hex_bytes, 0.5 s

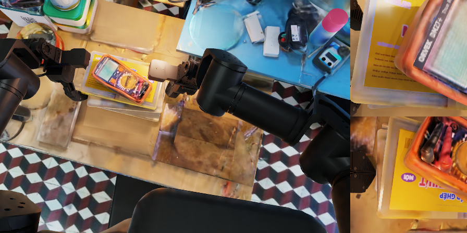R -17 869 248, -34 94 4, 11 0 99, 0. L -298 887 279, 26 97 -2, -9 0 -100, 92. Camera 921, 0 98 18, 100 0 0

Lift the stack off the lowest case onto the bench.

8597EA7FD81681B7E3FFF81B8008097F883380C27C
